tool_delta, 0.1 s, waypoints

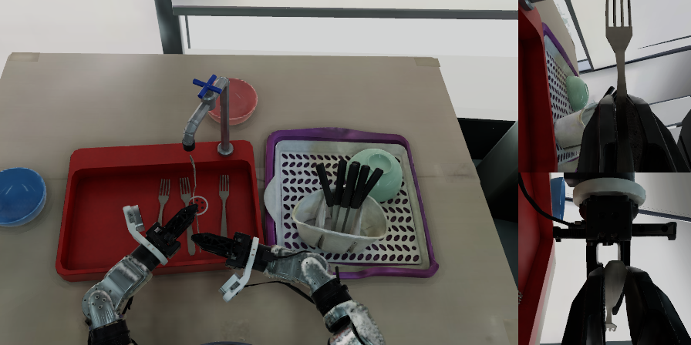R -70 749 319, -97 -11 23, 6 -98 -21, 14. L -83 737 373, 63 -10 77, 9 -98 -20, 9. Camera 885, 5 85 53, 100 -6 0

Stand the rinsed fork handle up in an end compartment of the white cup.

R499501500500499501486 L499500500500499500527
